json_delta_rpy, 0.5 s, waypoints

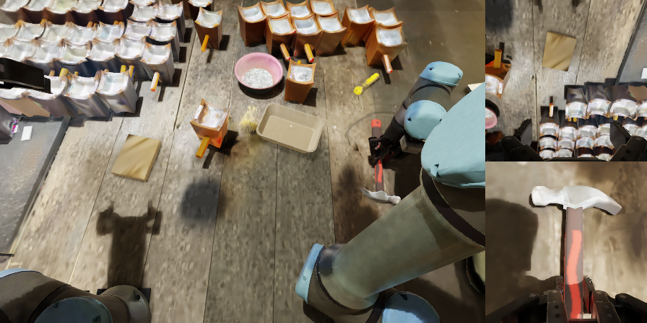R 420 -443 21, -25 5 -97, 17 99 0, 25. L 377 362 420, 49 0 -87, 0 100 0, 88. Camera 80 2 755, 42 -1 -91, -1 -100 1

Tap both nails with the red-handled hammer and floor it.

{"right": {"position": {"x": -0.3, "y": 0.9, "z": 22.8}, "rotation": {"roll": 0.2, "pitch": 0.0, "yaw": -0.1}, "grip": 0.00}, "left": {"position": {"x": 0.0, "y": 0.0, "z": 0.1}}}
